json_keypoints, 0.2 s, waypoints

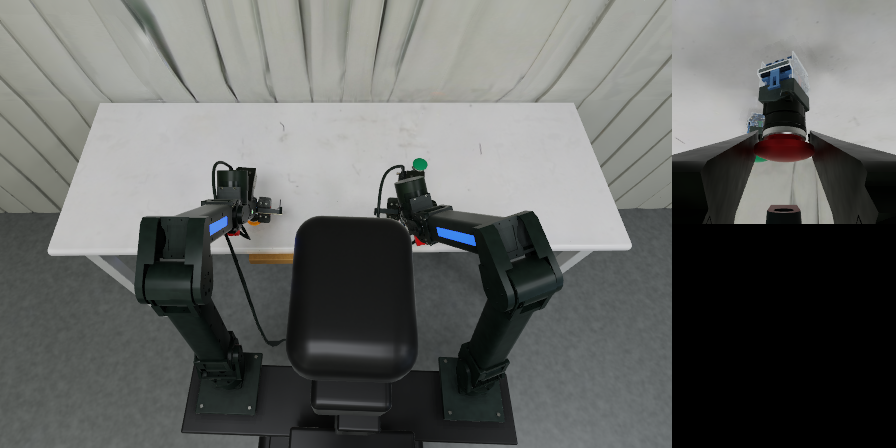R 405 -141 101, 63 -3 -77, 5 100 0, 39. L 397 250 96, 57 -2 -82, 5 100 1, 43. Camera -125 40 974, 48 0 -88, 2 -100 2
{"right": {"points": [328.7, -136.6, 193.9, 403.3, -170.5, 101.3, 406.2, -111.1, 101.0]}, "left": {"points": [328.6, 252.5, 194.7, 398.5, 280.9, 96.2, 395.4, 218.5, 95.9]}}

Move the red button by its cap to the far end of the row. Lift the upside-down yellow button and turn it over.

{"right": {"points": [333.5, -126.5, 193.9, 409.0, -140.6, 101.2, 410.0, -120.7, 101.1]}, "left": {"points": [329.2, 256.9, 198.9, 397.4, 259.7, 99.7, 396.5, 239.8, 100.5]}}
